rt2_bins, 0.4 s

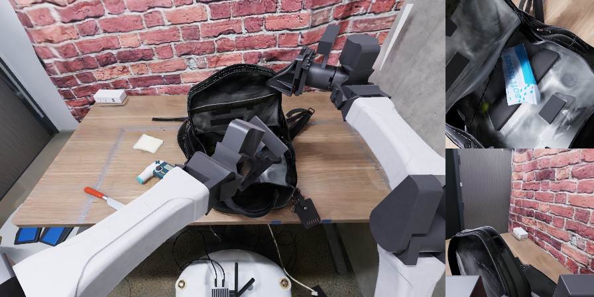R 575 -122 337, 51 86 0, 86 -51 7, 22. L 398 -10 193, 75 -29 -60, -61 -66 -44, 57. Camera 51 24 632, 69 -1 -73, -3 -100 -2

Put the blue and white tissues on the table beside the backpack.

0 128 128 128 128 128 128 191 152 126 117 161 131 82 62
